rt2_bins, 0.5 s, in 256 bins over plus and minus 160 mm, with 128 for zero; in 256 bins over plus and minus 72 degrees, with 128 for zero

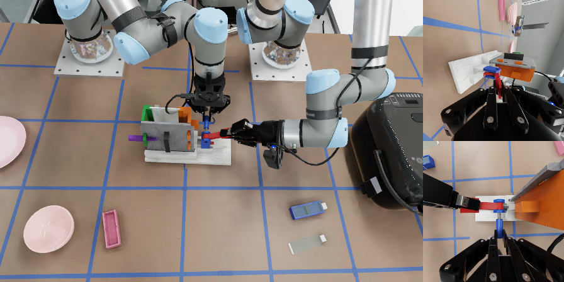R 356 61 104, 17 0 -99, -4 -100 -1, 16. L 427 114 121, -22 -88 -42, -2 -43 90, 13. Camera 826 17 823, -47 7 -88, 2 100 7

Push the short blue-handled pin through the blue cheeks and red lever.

0 136 128 127 128 128 128 254 128 128 128 128 128 128 255
